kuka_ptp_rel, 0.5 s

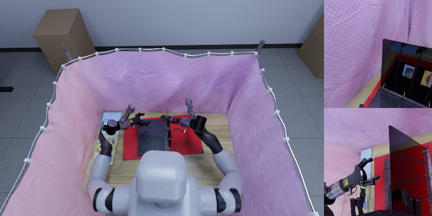R joints 32 26 -29 -104 126 37 -56, 496 -7 227, 47 69 -55, 5 -65 -76, 71. L joints -23 29 13 -84 -12 29 -53, 551 138 150, 52 -74 -43, -82 -58 1, 71. Camera -123 -12 1240, 57 3 -82, 1 -100 -3

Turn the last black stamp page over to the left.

R: PTP_REL {A1 -0.71, A2 -0.17, A3 -1.11, A4 -0.37, A5 -2.27, A6 -0.54, A7 0.39}
L: PTP_REL {A1 -0.32, A2 0.12, A3 0.01, A4 -0.86, A5 -0.04, A6 1.04, A7 0.22}
